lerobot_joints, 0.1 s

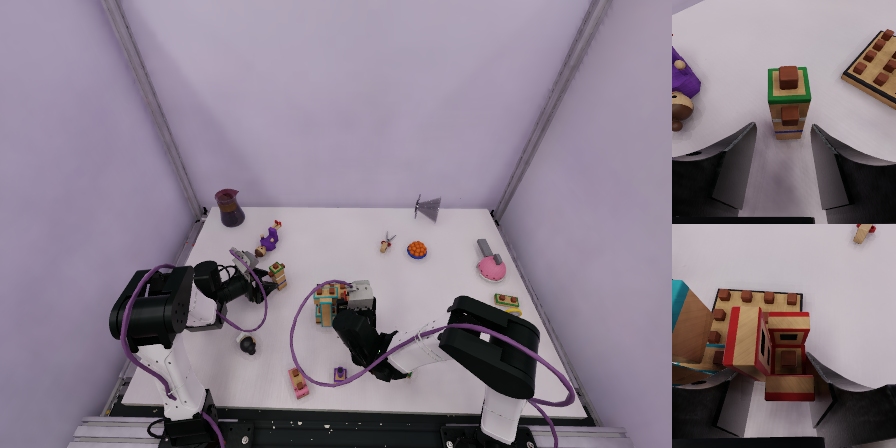R joints 61 106 40 36 51 24, 301 -18 59, 94 11 -31, 11 -99 0, 47. L joints 7 108 32 58 53 15, 398 230 57, 67 -72 -18, -74 -68 0, 54. Camera -126 16 825, 70 2 -71, 2 -100 -1
{"right_j1.pos": 60.5, "right_j2.pos": 105.6, "right_j3.pos": 40.3, "right_j4.pos": 35.7, "right_j5.pos": 51.3, "right_j6.pos": 23.7, "right_grip.pos": 55, "left_j1.pos": 7.2, "left_j2.pos": 108.2, "left_j3.pos": 32.1, "left_j4.pos": 58.3, "left_j5.pos": 52.9, "left_j6.pos": 14.9, "left_grip.pos": 64}

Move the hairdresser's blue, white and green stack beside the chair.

{"right_j1.pos": 60.4, "right_j2.pos": 106.6, "right_j3.pos": 40.2, "right_j4.pos": 34.4, "right_j5.pos": 52.2, "right_j6.pos": 24.3, "right_grip.pos": 1, "left_j1.pos": 5.9, "left_j2.pos": 109.7, "left_j3.pos": 33.5, "left_j4.pos": 59.1, "left_j5.pos": 55.5, "left_j6.pos": 14.6, "left_grip.pos": 64}
